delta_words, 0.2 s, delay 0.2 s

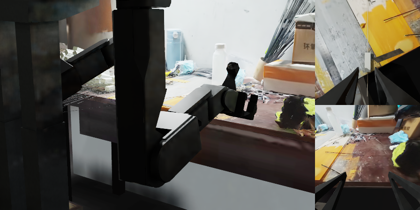R 228 334 1219, 51 37 78, 84 1 -55, 99. L -35 334 1427, 42 88 23, 49 0 -87, 38. Camera 384, 0 26 97, 100 -1 0

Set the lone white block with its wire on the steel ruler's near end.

R right 0 L left 1 down 5 away 1 tipleft 1 open 1
